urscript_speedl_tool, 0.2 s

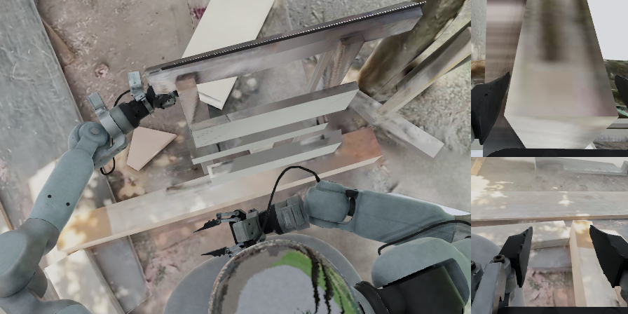R -77 1073 58, -92 29 -26, -30 -11 95, 51. L -105 1047 462, 81 0 59, 0 -100 0, 91. Camera 1492, 0 97 23, 100 0 0

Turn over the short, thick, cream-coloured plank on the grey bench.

speedl(in_tool([0.000, 0.000, 0.000, 0.00, 0.00, 0.00]), a=5) # right
rq_move(110) # right
speedl(in_tool([0.005, 0.001, -0.144, 0.00, 0.01, 0.00]), a=5) # left
rq_move(0) # left
